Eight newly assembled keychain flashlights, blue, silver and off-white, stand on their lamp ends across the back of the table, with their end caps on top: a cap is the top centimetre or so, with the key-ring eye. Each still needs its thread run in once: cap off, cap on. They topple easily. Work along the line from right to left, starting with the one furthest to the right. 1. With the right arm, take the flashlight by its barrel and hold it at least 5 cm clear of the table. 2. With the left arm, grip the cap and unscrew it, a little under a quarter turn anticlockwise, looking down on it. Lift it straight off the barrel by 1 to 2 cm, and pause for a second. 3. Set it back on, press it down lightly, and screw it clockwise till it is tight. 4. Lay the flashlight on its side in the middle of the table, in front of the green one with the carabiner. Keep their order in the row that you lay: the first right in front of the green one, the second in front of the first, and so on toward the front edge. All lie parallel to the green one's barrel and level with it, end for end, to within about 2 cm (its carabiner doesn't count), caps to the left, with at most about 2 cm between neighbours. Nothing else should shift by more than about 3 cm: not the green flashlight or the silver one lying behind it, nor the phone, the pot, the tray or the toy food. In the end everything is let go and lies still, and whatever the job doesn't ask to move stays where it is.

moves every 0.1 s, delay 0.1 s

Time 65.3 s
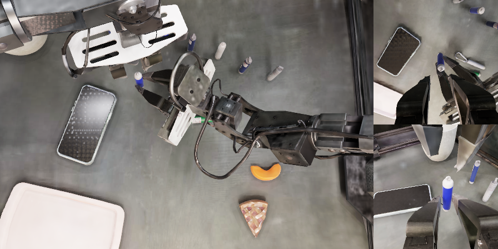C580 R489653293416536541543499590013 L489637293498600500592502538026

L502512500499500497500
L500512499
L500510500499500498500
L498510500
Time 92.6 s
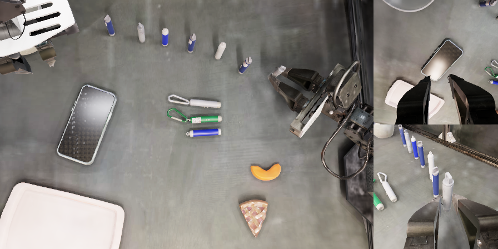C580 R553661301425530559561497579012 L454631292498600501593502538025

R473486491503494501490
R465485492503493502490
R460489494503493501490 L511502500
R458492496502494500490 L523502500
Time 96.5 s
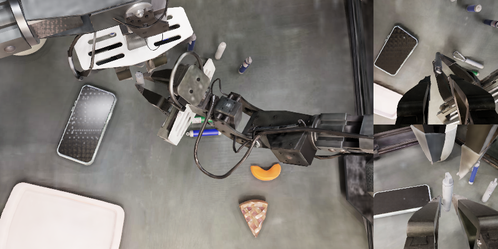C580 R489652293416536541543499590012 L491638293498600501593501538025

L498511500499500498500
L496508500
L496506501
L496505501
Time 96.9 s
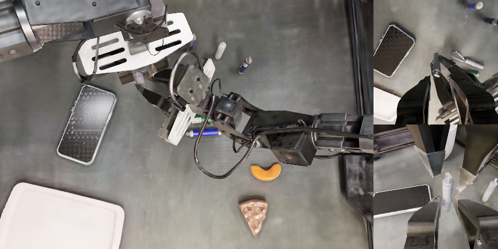C580 R489652293416536541543499590012 L492641292500600500593500538025

L496505501
L496505502
L496503502
L496500502
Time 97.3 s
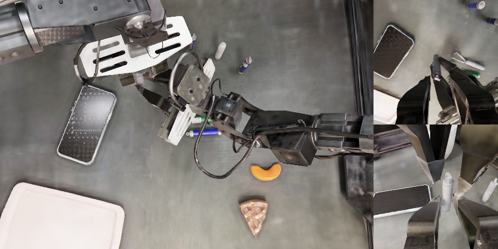C580 R489652293416536541543499590012 L492643292500600500593500538025

L495500502
L495500502
L495499502
L496499501
L497498502
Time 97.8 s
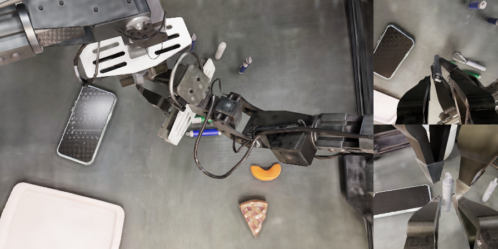C580 R489652293416536541543499590012 L491644292500600500593500538025

L498498502
L499498501
hold
hold
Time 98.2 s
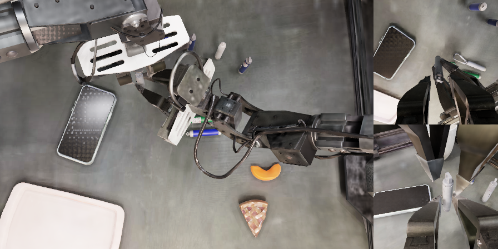C580 R489652293416536541543499590012 L491644292500600500593500538025

hold
hold
L500500500500500499474
L500500500500500499474
L500500500500500499487
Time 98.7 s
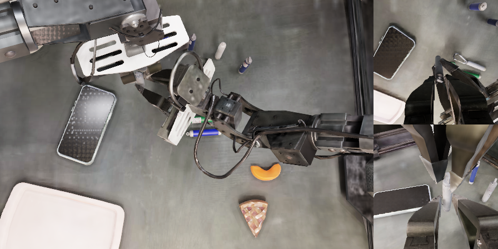C580 R489652293416536541543499590012 L491644292501600500593499538012

L500500500500500500490
L500500500500480500490
L500500500499460500490
L500501501498445500490
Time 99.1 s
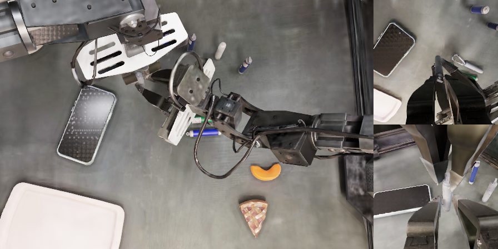C580 R489652293416536541543499590012 L491644292501600500586499551010

L499500500498439500490
L499501500498437500490
L499500500498437501490
L499501500498448501490
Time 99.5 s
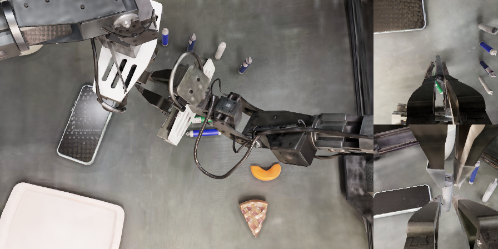C580 R489652293416536541543499590012 L491643292502600500525500597010

L499501499498459501490
L499500499499477500490
L499498499499491500490
L499492498
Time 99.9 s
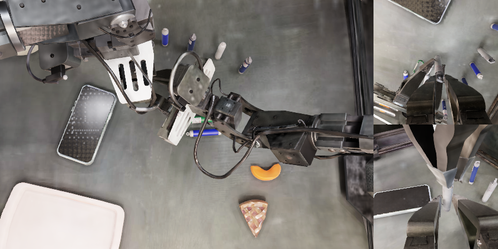C580 R489652293416536541543499590012 L491643293502600500481500598010

L499486498
L499488499
L500492500
R502502502 L501496500
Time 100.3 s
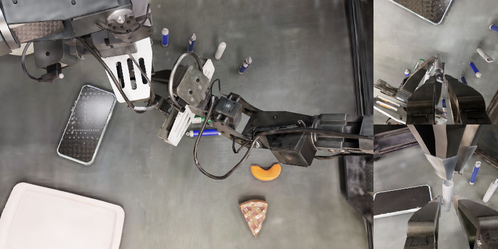C580 R489652293416535541543499590012 L490640292501600499480501598010

L502498500
L502498500
L502498500
L502499500
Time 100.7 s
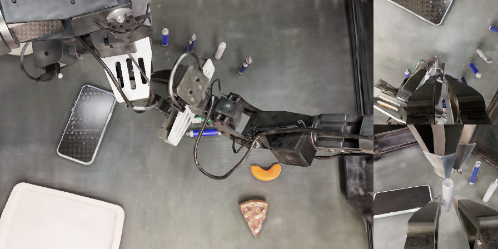C580 R489652293416535541543499590012 L490640292501600499480501598010

L502498500
hold
hold
hold
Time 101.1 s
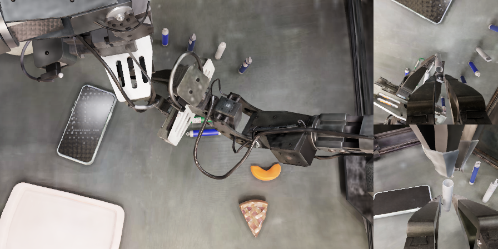C580 R489652293416535541543499590012 L491639292502600499479501598010

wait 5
L499505500
L499508499
L498509499
L497510499
L497510499
L497511499
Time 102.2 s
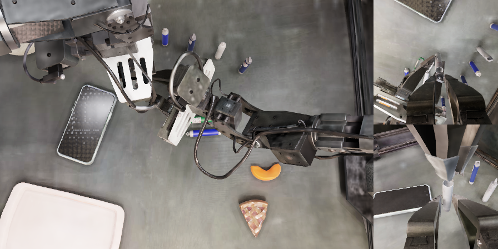C580 R489652293416536541543499590012 L491640292503600500479501598010

L497511499
L498511499
L498512499
L497511500
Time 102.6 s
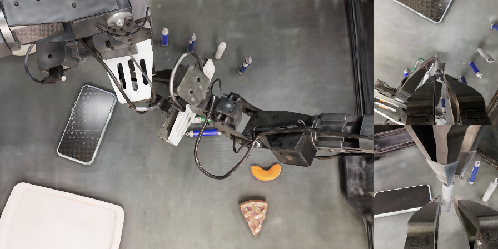C580 R489653293416536541543499590012 L491642293503600500479501598010

L497509499
L497509499
L497509499
L497509499
L497509499
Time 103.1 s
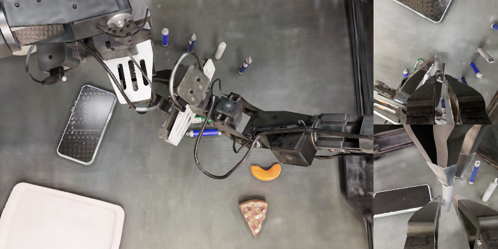C580 R489653293416536541543499590012 L491642293503600500479501598010

L498506499
L498505499
L498504499
L498504499
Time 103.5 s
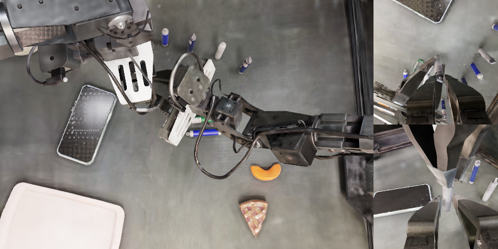C580 R489653293416536541543499590012 L491643293503600500479501598010

L498503499
L498503499
L498503499
L498503499500512502490
L498502499501524501490
L499501500502542501490
L499501501502554501490
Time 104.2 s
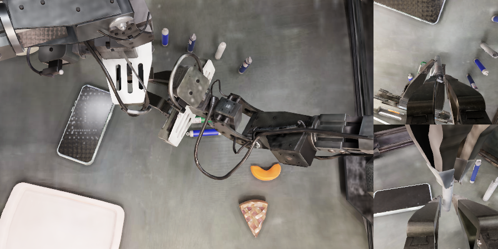C580 R489653293416536540543499590012 L491644292503600500500500600010

R499498501 L499500501502559501490
R499498501 L499500502502560501490
R499498501 L500500502502561500490
L500501501502561501490
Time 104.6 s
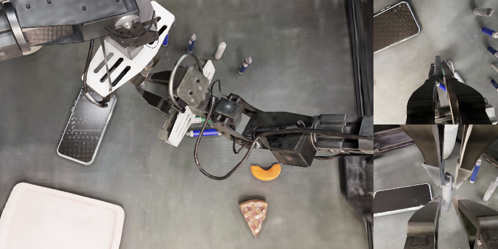C580 R489653293416536540543499590012 L491644292502600499569499572010

L499500502503548500490
R499498500 L499500502502536500490
L500499502502519500490
L500499503501508501490
